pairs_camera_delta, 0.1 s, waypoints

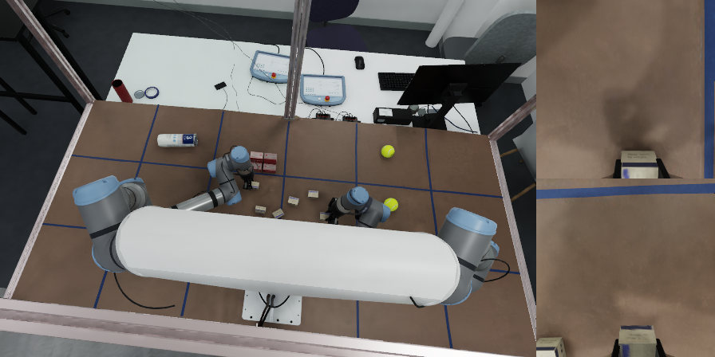R 295 187 1573, -25 40 88, -11 89 -43, 36. L -91 31 1698, 12 46 88, 18 -88 43, 37. Camera 1573, 1 -43 -90

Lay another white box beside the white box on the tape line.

R: position x=+0 y=-1 z=-1 rotation rx=+0.0 ry=-0.2 rz=-0.3 grip=-36 | L: position x=+0 y=-4 z=-7 grip=-14
